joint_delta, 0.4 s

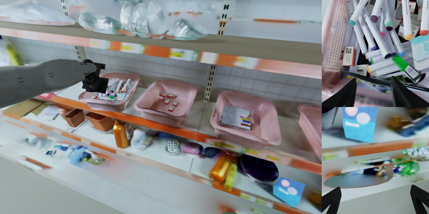R joints 5 -8 1 97 0 -40 -1, 600 -278 -201, 79 -8 -61, 1 -99 14, 89. L joints 63 98 -71 -99 121 37 -48, 511 725 134, 44 45 -78, 55 -82 -16, 44. Torso joints -43. Base. Head 33 36. Camera 112 80 546, 66 45 -59, 57 -82 1

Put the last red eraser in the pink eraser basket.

R500500500500500500500499 L435486545600506547513501 B500500501 E499500
